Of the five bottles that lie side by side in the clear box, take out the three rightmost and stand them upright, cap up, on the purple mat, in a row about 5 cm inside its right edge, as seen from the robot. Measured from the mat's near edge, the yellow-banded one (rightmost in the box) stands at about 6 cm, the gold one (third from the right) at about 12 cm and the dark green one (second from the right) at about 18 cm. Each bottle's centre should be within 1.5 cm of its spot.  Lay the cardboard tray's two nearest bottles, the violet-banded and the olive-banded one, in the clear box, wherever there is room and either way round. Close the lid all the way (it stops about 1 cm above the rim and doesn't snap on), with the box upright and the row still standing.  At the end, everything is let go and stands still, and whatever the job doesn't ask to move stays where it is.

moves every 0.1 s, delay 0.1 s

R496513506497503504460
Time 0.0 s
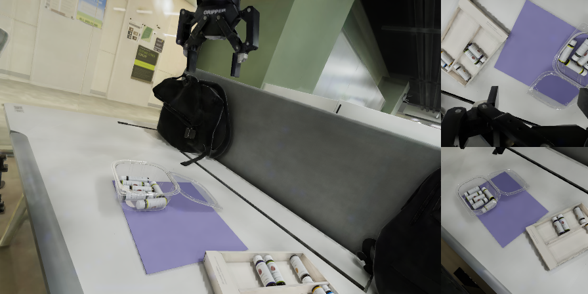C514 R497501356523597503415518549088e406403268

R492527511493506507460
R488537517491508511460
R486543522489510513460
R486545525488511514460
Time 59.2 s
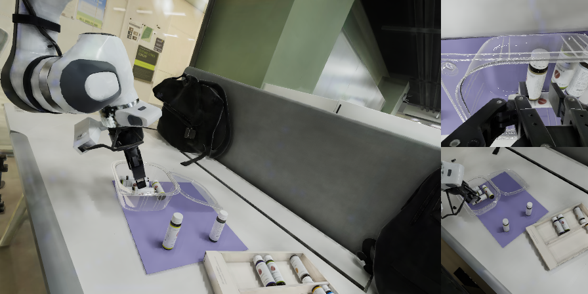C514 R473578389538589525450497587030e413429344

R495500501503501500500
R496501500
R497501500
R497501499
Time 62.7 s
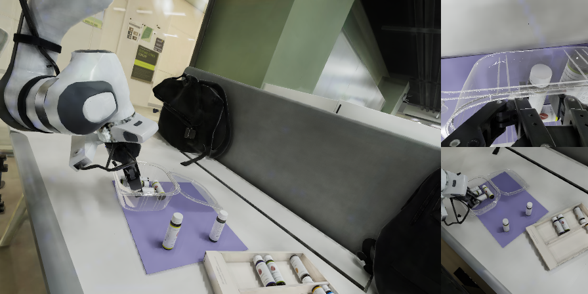C514 R473585389536588530451491587030e419436350

R500499500500500500471
R500499500500500500474
R500499500500500500478
R500499500500500500479
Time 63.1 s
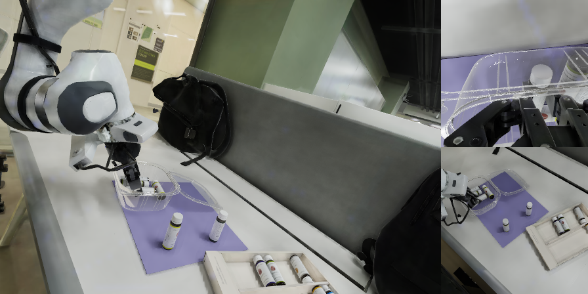C514 R473585389536588531451490586022e419435349

R500499500500500500479
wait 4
R499493498
R497486497
R494468493498499501490
R492451489495497501490
R494446486488493503490
R495447485483488505490
R498452484480485506490
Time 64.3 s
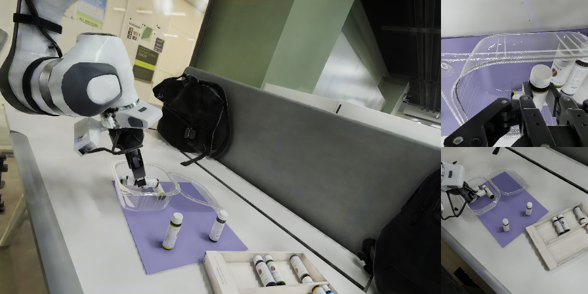C514 R473576389536589527448495585021e417427342

R501457483478484507490
R505464482478483508490
R507468483478482508490
R512473485478481508490
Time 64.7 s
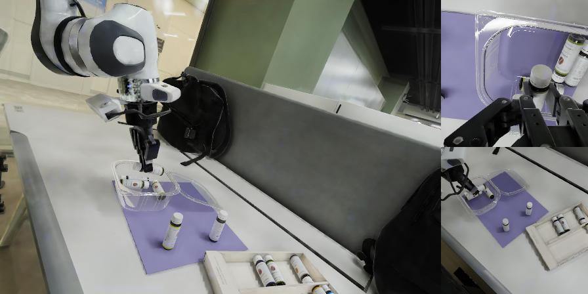C514 R475565385528595512437509577021e417414328

R517475485478481507490
R520479486478481507490
R523481486478481506490
R526485486478482506490
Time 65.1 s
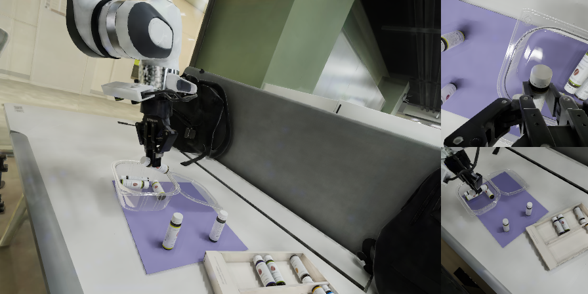C514 R479559380521598494424520562021e420410322

R528487486478482506490
R530491486478482506490
R531495487478481506490
R531499487477481505490
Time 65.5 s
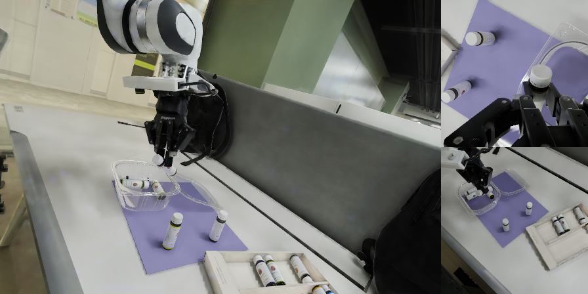C514 R486555375516596477414525544021e423411323

R531503487476481505490
R531505488476481505490
R531507488476481505490
R531509489476482505490
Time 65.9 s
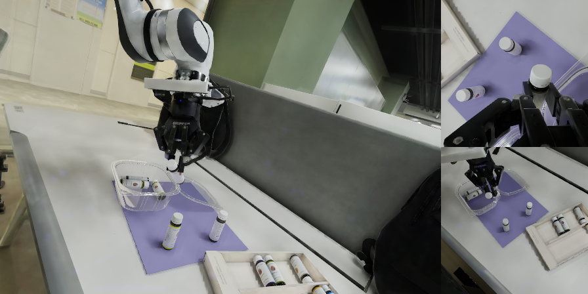C514 R494555370517590460406527522021e424416330

R531510489476482505490
R530511489476482506490
R529513490476482506490
R528515490476482506490
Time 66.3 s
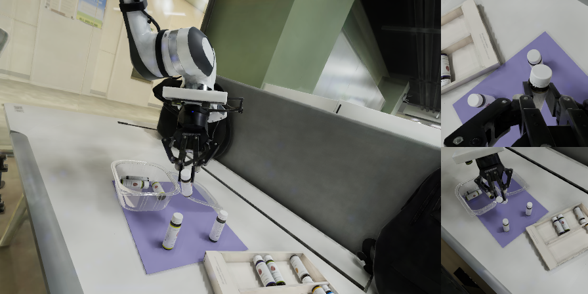C514 R502557365521580444403526500021e425423339

R528516491475482506490
R526519492475482506490
R525521493475483507490
R522524494476483507490
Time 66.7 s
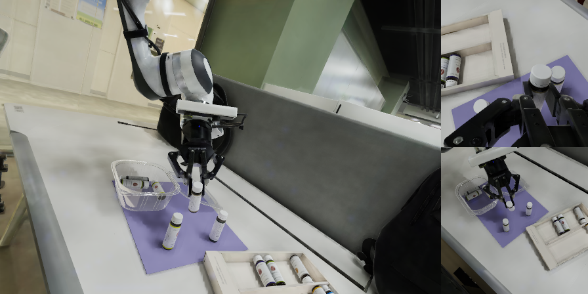C514 R509561360528567432404518478021e426433347

R519525495476483507490
R514520498482488505490
R509519501486491504490
R506517503489493504490
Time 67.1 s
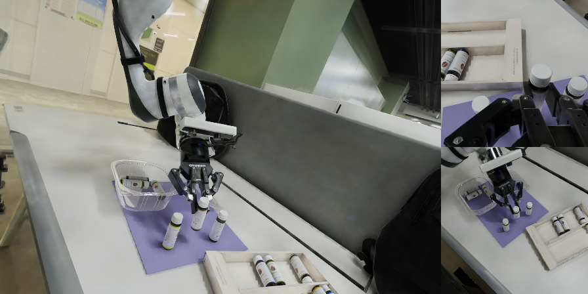C514 R514568357536555424408508462021e427444354

R504515503491494504490
R503514503492495503490
R502512502493496503490
R501511502493497503490
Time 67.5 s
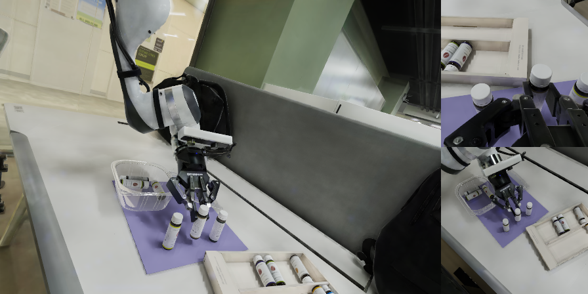C514 R515572358540550423410504456021e427450357

R501511502495498503490
R501511502496499502490
R501510501497500502490
R500507501497500502490
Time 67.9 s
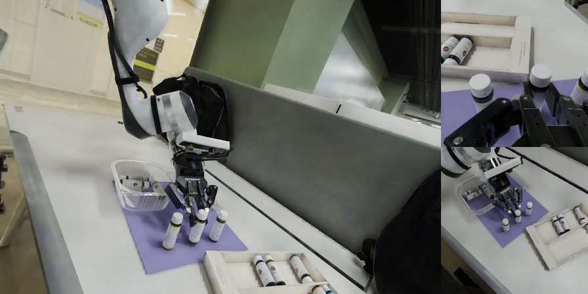C514 R516575358541547422411502454021e427453359

R500505501498500502490
R499503502498500502490
R498502502498500502490
R498501502498500502490
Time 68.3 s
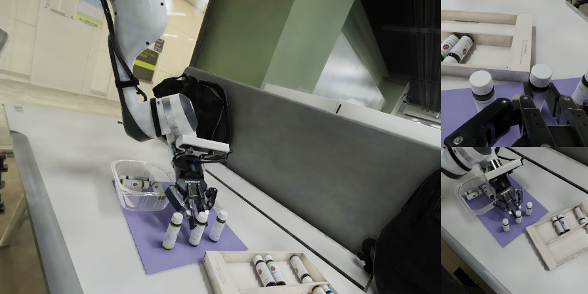C514 R516576358542547422411501454021e427455359

R498501501498500502490
hold
hold
hold
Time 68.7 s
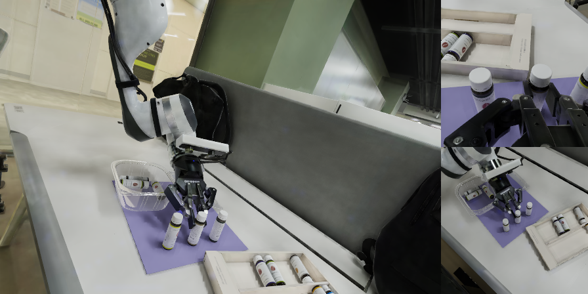C514 R516576358541547422411500454021e428455359

hold
hold
hold
hold
R500501500500500500514
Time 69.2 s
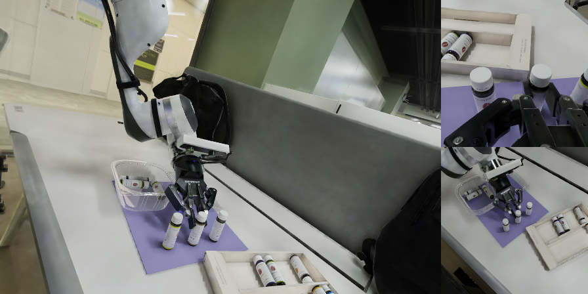C514 R516576358541546421411499454021e428455359

R500501500500500500511
R500501500500500500511
hold
hold
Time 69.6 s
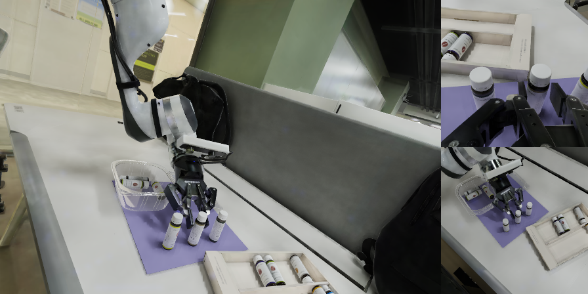C514 R516577358541546421411499454033e428455359

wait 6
R498495503
R496491507
R491474519505502502500
R485458531509503504500
R498446529516505507500
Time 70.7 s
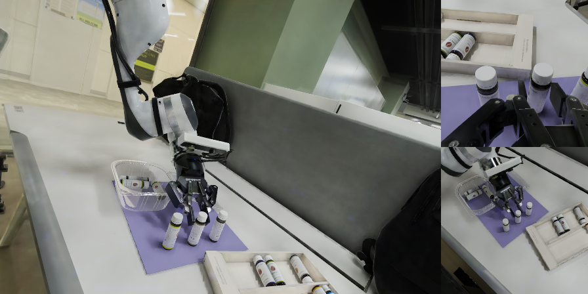C514 R516575361541547422411500454033e429454358

R510441522522507509500
R525453504523509511500
R533469488523509511500
R534485480522508511500
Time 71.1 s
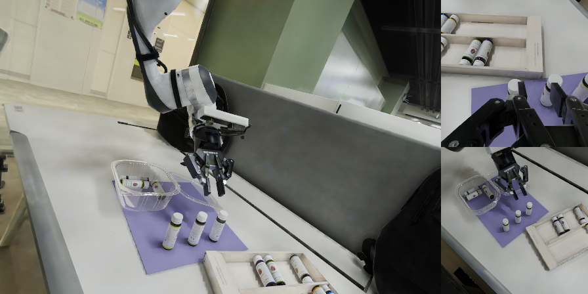C514 R522559369535561429409503458033e433442352

R533498477522507510500
R530504478521506509500
R528506481521505508500
R527508482521505508500
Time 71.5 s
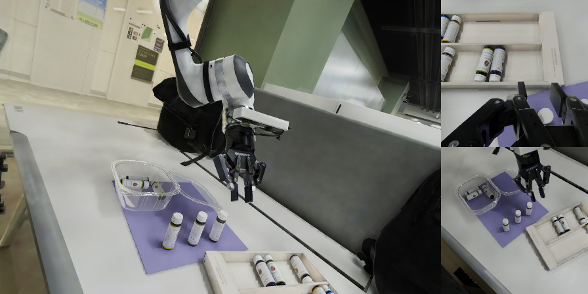C514 R536557362525575439406503465033e444434345

R527510483522505508500
R526510484521504508500
R527514485521504508500
R526516486521504508500
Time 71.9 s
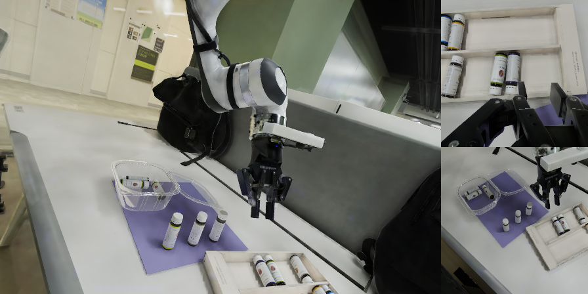C514 R548559355517586452404502471033e453432339

R523517488520504507500
R517513494516503505500
R512514499514503504500
R508515504513502503500
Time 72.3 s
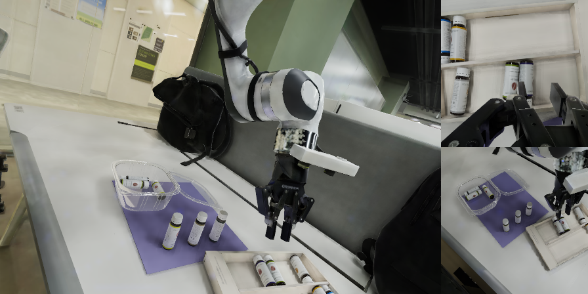C514 R556564349509593465403500476033e462432332

R505517506512502503500
R506517504510501502500
R506516503509501501500
R507515503508501501500
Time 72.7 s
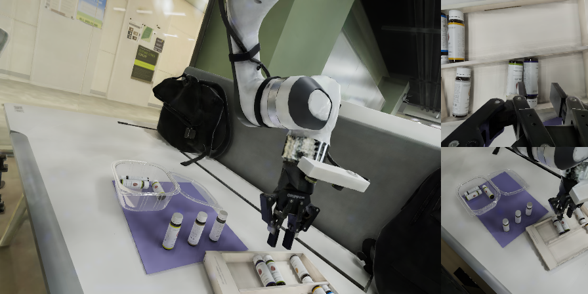C514 R557568348505596474403499478033e467433329

R506515503507501501500
R506514503507501500500
R506514503506501500500
R505512503506501500500
